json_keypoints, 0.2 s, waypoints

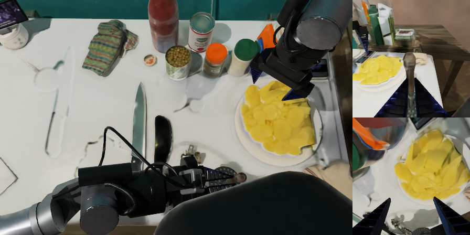R 345 -293 142, -1 0 -100, -79 -61 1, 82. L 157 -108 175, -16 -97 -21, -99 16 0, 14. Camera 153 19 788, 28 -9 -96, -30 -96 0
{"right": {"points": [345.6, -292.9, 262.2, 385.0, -261.7, 141.9, 304.4, -324.2, 142.5]}, "left": {"points": [176.2, 7.7, 199.9, 140.7, -105.6, 175.3, 174.1, -111.0, 175.3]}}

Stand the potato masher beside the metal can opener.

{"right": {"points": [345.5, -293.0, 262.2, 385.1, -261.7, 141.9, 304.1, -324.5, 142.5]}, "left": {"points": [175.1, -0.4, 162.5, 144.2, -114.8, 141.1, 163.9, -118.3, 141.2]}}
